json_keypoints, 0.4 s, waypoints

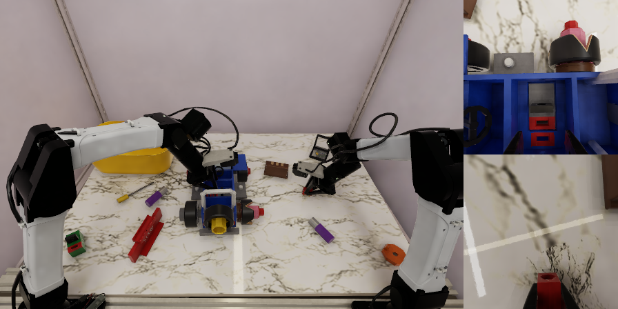R 374 -276 27, 13 49 -86, 97 -24 1, 16. L 316 50 126, 3 -50 -87, -100 -5 0, 37. Camera -161 -1 647, 76 0 -65, 0 -100 1
{"right": {"points": [358.8, -334.3, 130.9, 357.0, -271.2, 27.3, 391.7, -279.8, 27.6]}, "left": {"points": [312.9, 110.0, 229.8, 287.9, 48.8, 125.7, 344.7, 51.8, 125.8]}}

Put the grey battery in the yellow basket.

{"right": {"points": [358.8, -334.3, 130.9, 364.7, -273.1, 27.4, 384.1, -277.9, 27.5]}, "left": {"points": [316.2, 92.1, 199.3, 289.9, 31.1, 95.3, 347.5, 33.8, 95.1]}}
